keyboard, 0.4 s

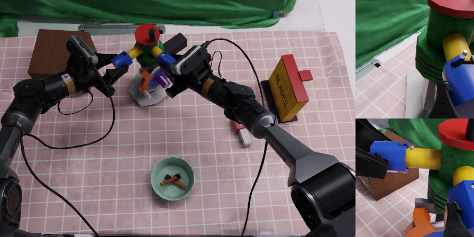R -14 701 430, -70 33 64, 67 0 74, 35. L -142 701 429, 73 34 59, 64 -3 -77, 35. Camera 912, 1 93 37, 100 -1 0

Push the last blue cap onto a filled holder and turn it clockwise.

R> a2 s2 x35 L> d9 w8 x35
